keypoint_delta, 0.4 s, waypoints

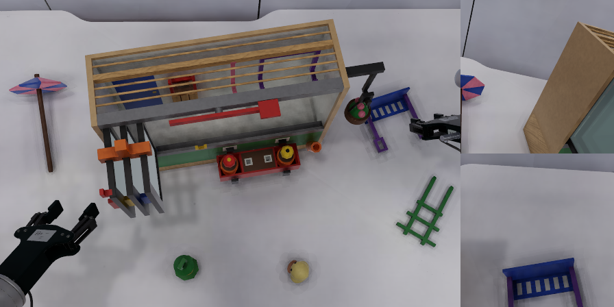R 324 804 303, -20 87 46, 97 10 23, 35. L -218 693 132, 33 56 76, 92 -36 -14, 53. Camera 868, 0 96 30, 100 0 0

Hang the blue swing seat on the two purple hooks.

R494515519513506500502496508 L486491533496487512486485514
